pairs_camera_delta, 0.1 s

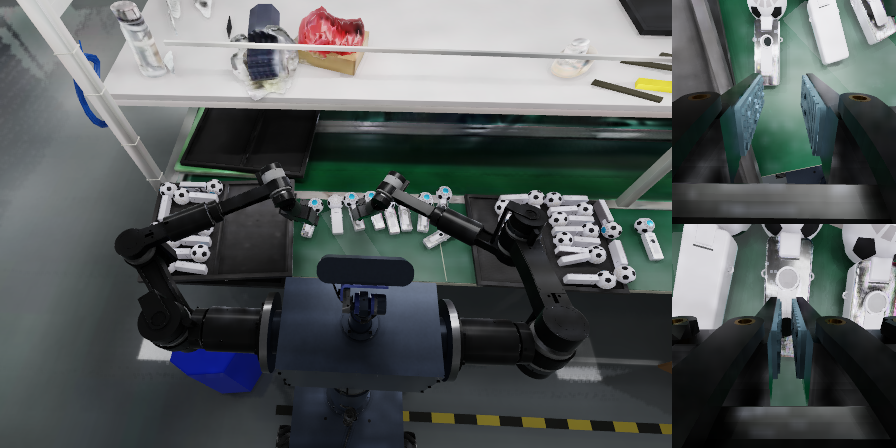R 91 -30 1460, -13 11 99, 95 -28 15, 7. L -100 -11 1306, 10 15 98, 97 22 -13, 26. Camera 1321, -1 -50 -86

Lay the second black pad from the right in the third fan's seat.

R: position x=+0 y=+0 z=+0 rotation rx=-0.1 ry=+0.1 rz=+0.0 grip=-2 | L: position x=+0 y=+0 z=+0 grip=+2
